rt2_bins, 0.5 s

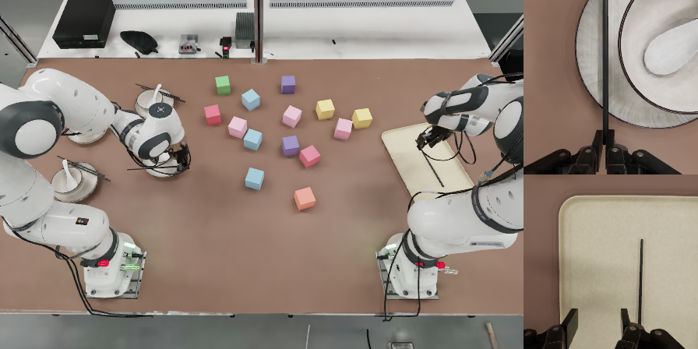R 395 -655 120, -1 4 -100, 26 -96 -5, 47. L 341 299 51, 0 0 -100, 100 7 0, 5. Camera -242 -7 1119, 45 0 -89, 0 -100 0

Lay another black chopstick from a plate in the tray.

0 139 167 134 137 130 124 113 114 116 147 128 128 128 254
